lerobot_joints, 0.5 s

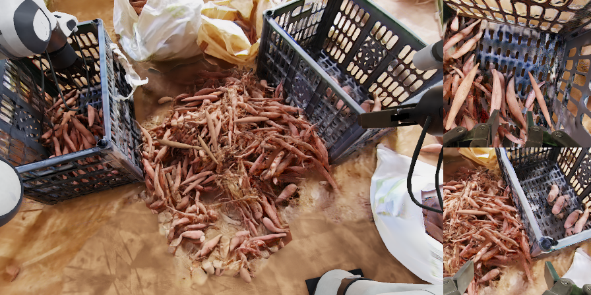R joints -6 -64 -7 -162 0 126 -10, 349 -360 390, 48 2 -87, 0 -100 -2, 88. L joints 8 41 -7 -72 6 113 -15, 749 351 185, 2 2 -100, 25 -97 -1, 37. Camera 153 -17 801, 42 -5 -91, -18 -98 -3
{"right_j1.pos": -5.9, "right_j2.pos": -63.8, "right_j3.pos": -6.9, "right_j4.pos": -161.9, "right_j5.pos": 0.1, "right_j6.pos": 125.9, "right_j7.pos": -10.4, "right_grip.pos": 100, "left_j1.pos": 7.8, "left_j2.pos": 41.4, "left_j3.pos": -7.3, "left_j4.pos": -71.6, "left_j5.pos": 6.3, "left_j6.pos": 113.5, "left_j7.pos": -14.6, "left_grip.pos": 42}

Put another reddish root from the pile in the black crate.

{"right_j1.pos": -5.9, "right_j2.pos": -63.8, "right_j3.pos": -6.9, "right_j4.pos": -161.9, "right_j5.pos": 0.1, "right_j6.pos": 125.9, "right_j7.pos": -10.4, "right_grip.pos": 100, "left_j1.pos": 8.3, "left_j2.pos": 26.7, "left_j3.pos": -8.3, "left_j4.pos": -76.9, "left_j5.pos": 3.5, "left_j6.pos": 102.4, "left_j7.pos": -14.5, "left_grip.pos": 41}
